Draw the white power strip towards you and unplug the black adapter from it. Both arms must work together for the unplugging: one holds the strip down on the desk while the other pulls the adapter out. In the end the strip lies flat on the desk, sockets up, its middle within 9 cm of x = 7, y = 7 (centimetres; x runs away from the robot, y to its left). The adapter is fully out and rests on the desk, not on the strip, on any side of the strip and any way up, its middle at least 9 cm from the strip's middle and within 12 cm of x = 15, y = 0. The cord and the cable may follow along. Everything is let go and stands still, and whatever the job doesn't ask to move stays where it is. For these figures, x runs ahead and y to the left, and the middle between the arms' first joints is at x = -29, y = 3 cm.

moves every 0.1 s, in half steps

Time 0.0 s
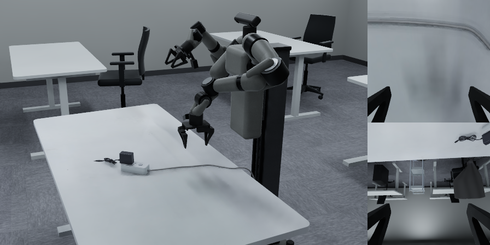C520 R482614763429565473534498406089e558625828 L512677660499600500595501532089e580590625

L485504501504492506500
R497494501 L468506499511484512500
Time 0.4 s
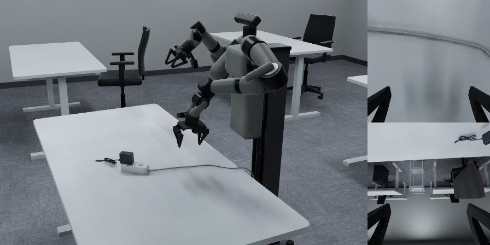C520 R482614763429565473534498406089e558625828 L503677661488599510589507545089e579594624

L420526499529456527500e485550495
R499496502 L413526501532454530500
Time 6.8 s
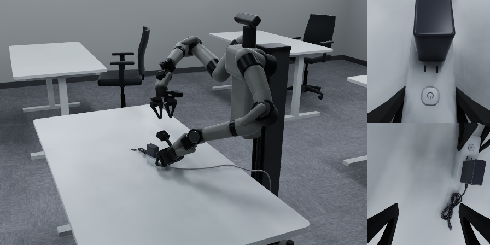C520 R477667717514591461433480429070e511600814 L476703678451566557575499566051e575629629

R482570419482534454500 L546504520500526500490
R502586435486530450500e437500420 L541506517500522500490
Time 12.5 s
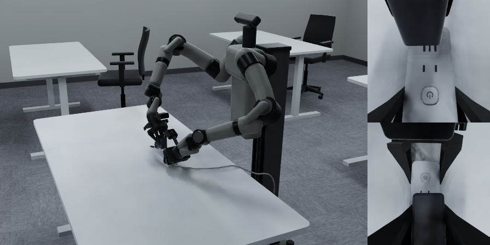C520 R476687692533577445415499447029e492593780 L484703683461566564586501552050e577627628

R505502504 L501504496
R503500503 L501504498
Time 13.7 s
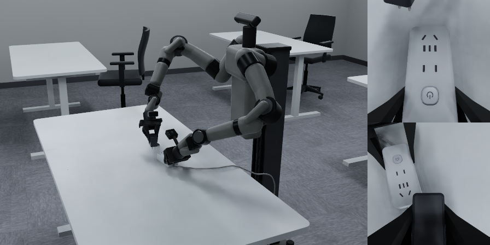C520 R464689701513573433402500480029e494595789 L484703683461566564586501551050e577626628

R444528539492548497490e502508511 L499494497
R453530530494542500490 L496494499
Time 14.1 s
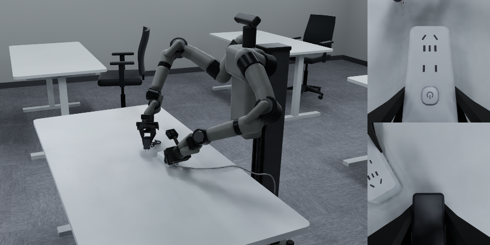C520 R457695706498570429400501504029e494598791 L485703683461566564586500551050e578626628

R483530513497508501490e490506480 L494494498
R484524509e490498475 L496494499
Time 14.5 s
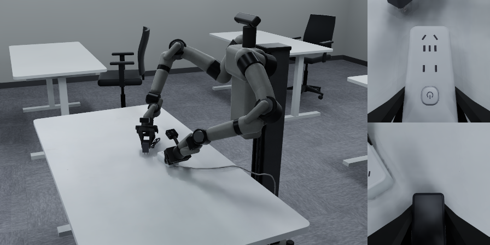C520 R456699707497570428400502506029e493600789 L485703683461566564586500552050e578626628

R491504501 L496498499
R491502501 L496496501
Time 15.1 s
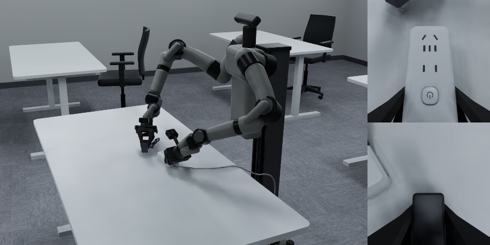C520 R455699707496570428400501506029e493600788 L485703683461566564586500552050e578626628

hold
hold
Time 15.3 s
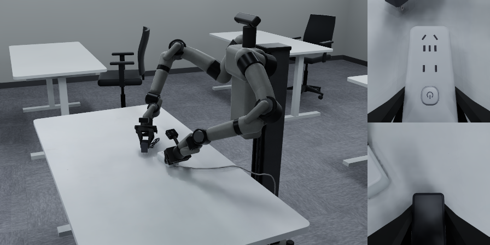C520 R455699707496570428400500506029e493600788 L485703683461566564586500552050e578626628

hold
R499502502502502501537 L498498499500500500540
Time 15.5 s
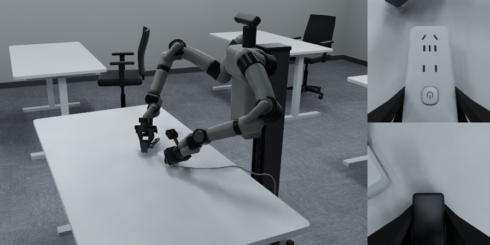C520 R455699707496570428400500506029e493600788 L485703683461566564586500552050e578626628

R500502500502502501537 L498498499500500500540
R503500499501500498533 L498494499500500500536
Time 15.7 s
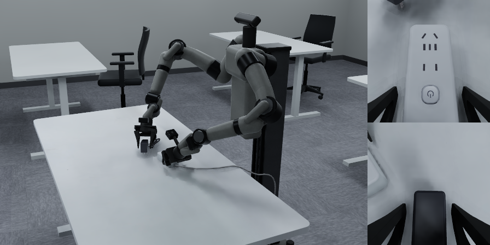C520 R454699707494570429400500507058e493600788 L485703683462567564585499552080e578626628

R502496501501500498513 L497492501501500503516
R504480514 L503478491
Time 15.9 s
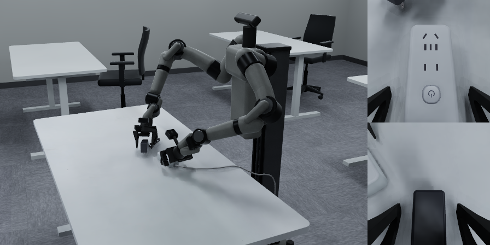C520 R455699708495570429400500508065e493599788 L485703682462567564585499552089e578625627

R501466526e507462517 L513462481
R499438544e517442536 L520436462
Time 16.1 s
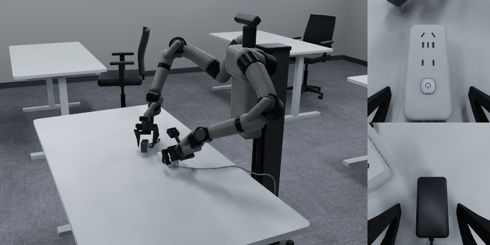C520 R456697712495571430400502509065e494596791 L487699680462567564585498552089e580621626

R497414550 L523416453
R497414545 L520420454
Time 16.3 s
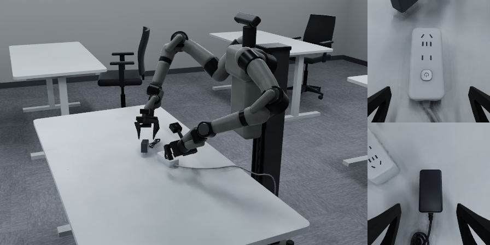C520 R455689717495571429400502509065e497589796 L490692676462567564585498552089e583614624

R496426541 L517430457
R502458520 L508460477
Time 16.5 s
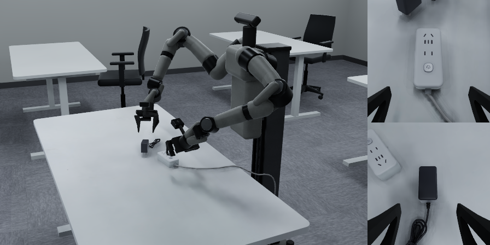C520 R455684721495571429400501509065e499586799 L491687673462567564585498553089e585609623

R499480502 L500480494
R502492494 L495490502
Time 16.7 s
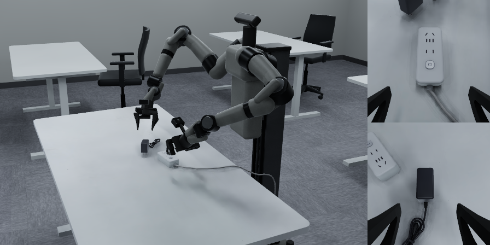C520 R454682722494570429400500509065e500584800 L492686671461567563585499553089e585607622

R503496497 L496492505
R503496497 L496494505
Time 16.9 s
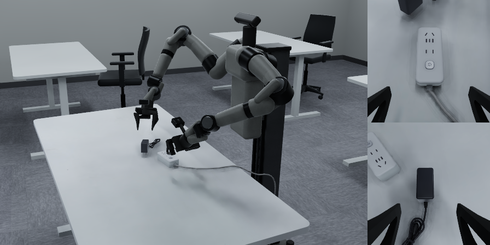C520 R454682722494570429400500509065e500584800 L492686671462567563585499553089e585607622

R506498496 L497494503
R503498497 L497494503
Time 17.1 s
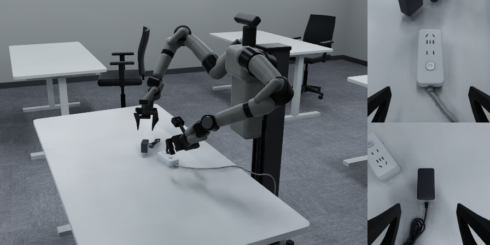C520 R455682721494570429400501509065e500584800 L491685671461567564585500552089e585607622

L499496502
hold
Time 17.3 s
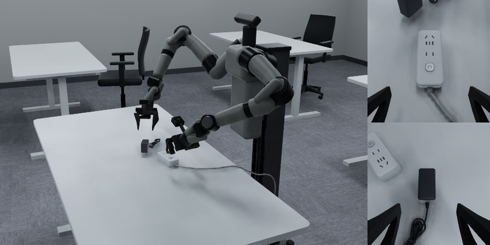C520 R455682721495570429400501508065e500584800 L491685672461567564585500552089e585607622

hold
hold
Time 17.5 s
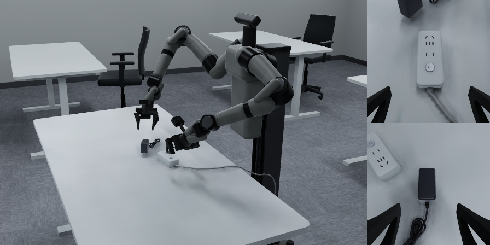C520 R455682721495570429400501508065e500584800 L491685672461566564585500552089e585607622

hold
hold
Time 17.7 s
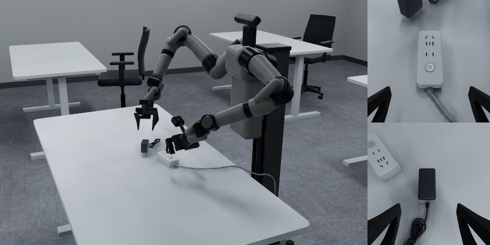C520 R455682721495570429400501508065e500584800 L491685672461566564585500552089e585607622

hold
hold
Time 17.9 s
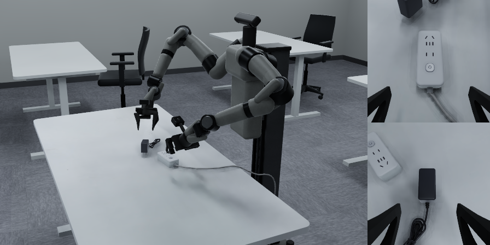C520 R455682721495570429400501508065e500584800 L491685672461566564585500552089e585607622

hold
hold
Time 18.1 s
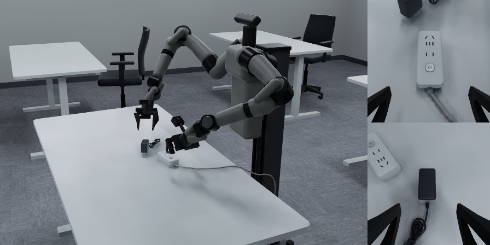C520 R455682721495570429400501508065e500584800 L491685672461566564585500552089e585607622

hold
hold
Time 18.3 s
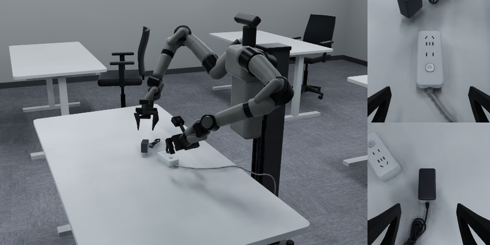C520 R455682721495570429400501508065e500584800 L491685672461566564585500552089e585607622

done
